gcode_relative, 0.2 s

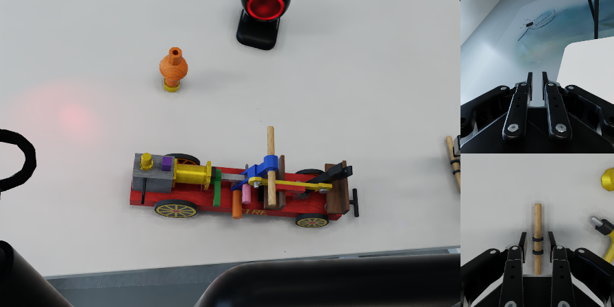R 381 -429 50, 25 -1 -97, -2 -100 0, 29. L 375 494 302, 75 51 -42, 31 -83 -45, 15. Camera 3 197 883, 41 -18 -89, -9 -98 16

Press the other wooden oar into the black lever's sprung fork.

T1 G91 G1 X0.0 Y0.0 Z0.0 A0.0 B0.0 C0.0 S31.2
T2 G91 G1 X0.0 Y0.0 Z0.0 A0.0 B0.0 C0.0 S15.3
